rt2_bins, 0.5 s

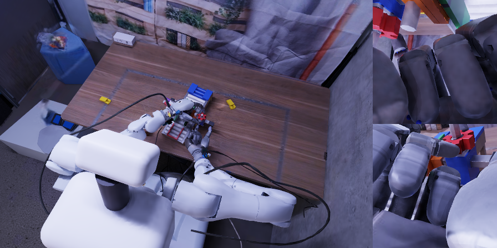R 462 -99 119, 96 2 29, -13 -87 48, 65, tips -59 -126 242, -54 -205 242, -19 -136 143, 4 -133 146, 21 -137 140. L 516 -70 122, 14 -57 -81, 99 2 15, 42, tips -84 141 217, -84 195 218, -35 142 113, -14 142 110, 7 145 107. Camera -170 -242 1221, 48 18 -86, 34 -94 0

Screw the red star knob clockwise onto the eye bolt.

0 128 128 128 128 128 128 77 128 128 128 128 128 128 128 128 128 128 128 128 128 128 128 129 128 128 137 129 59 255 128 128 128 128 128 128 128 128 128 128 128 128 128 128 128
